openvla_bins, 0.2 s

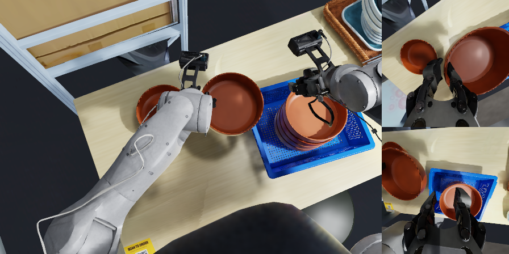R 273 -112 860, -27 -14 95, 91 -37 20, 42. L 28 -78 911, 15 -20 97, 99 11 -13, 10. Camera 1062, 0 -26 -97

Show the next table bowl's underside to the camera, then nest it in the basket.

124 127 127 128 128 128 90 133 129 126 128 128 128 0
